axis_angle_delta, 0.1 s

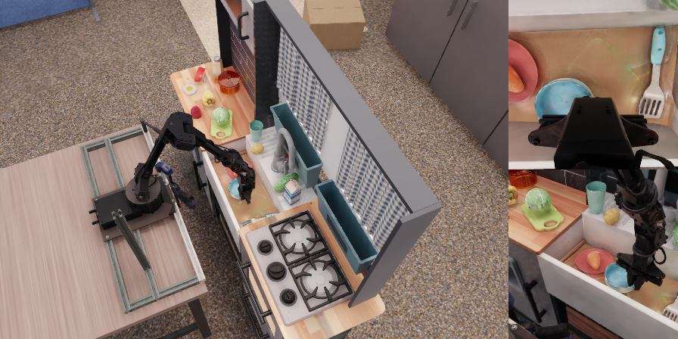R 286 -74 -33, -2 0 -100, -6 -100 0, 5. Camera 27 -741 1214, 22 50 -84, 91 -42 -1

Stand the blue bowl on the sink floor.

position: 0.4 -0.6 -0.4; rotation: -0.24 -0.61 0.75 1.0; gripper: 0.0
